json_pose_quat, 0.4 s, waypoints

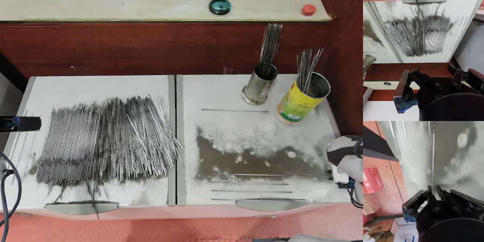R 290 -600 24, 0 2 -100, 99 -14 0, 25. L 347 397 402, 48 -2 -88, 1 100 -2, 88. Camera 79 6 918, 46 -2 -89, -2 -100 1
{"right": {"position": [0.290, -0.600, 0.024], "rotation": [0.006, -0.755, -0.656, -0.005], "gripper": 0.025}, "left": {"position": [0.347, 0.397, 0.402], "rotation": [0.246, 0.001, 0.969, -0.008], "gripper": 0.088}}

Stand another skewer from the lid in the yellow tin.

{"right": {"position": [0.292, -0.603, 0.011], "rotation": [-0.001, -0.754, -0.657, 0.000]}}
